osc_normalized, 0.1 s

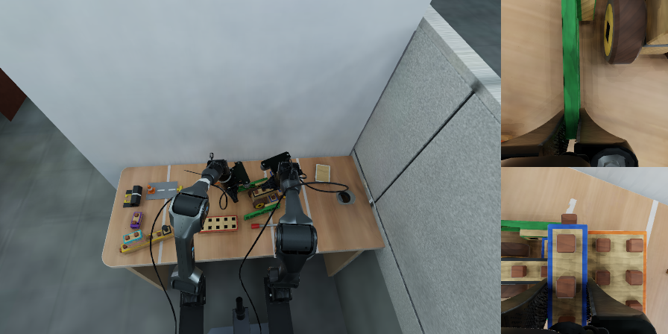R 354 -177 123, 36 2 -93, 32 -94 11, 31. L 378 5 21, 8 -23 -97, -95 -32 0, 10. Camera -173 -37 1026, 56 -3 -83, -4 -100 0

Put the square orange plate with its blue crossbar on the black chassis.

[0.010, -0.003, 0.001, 0.000, 0.000, 0.000, 1.00, 0.000, 0.000, 0.000, 0.000, 0.000, 0.000, 1.00]
